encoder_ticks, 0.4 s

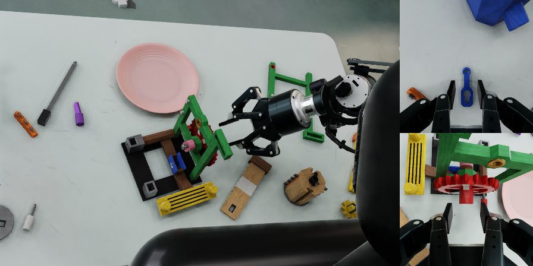R joints 91 -37 -31 86 47 6 -27, 363 -118 126, 12 55 -83, 93 24 29, 40. L joints -59 58 14 -65 -93 28 16, 356 453 39, 26 -8 -96, -24 -97 2, 37. Camera 3 203 857, 42 -30 -85, -15 -95 27
3086,1629,1695,3032,2587,2119,1745,40,1380,2711,2211,1311,985,2365,2234,37

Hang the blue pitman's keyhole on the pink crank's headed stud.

3086,1629,1694,3032,2587,2119,1745,40,1401,2678,2213,1351,982,2349,2241,37
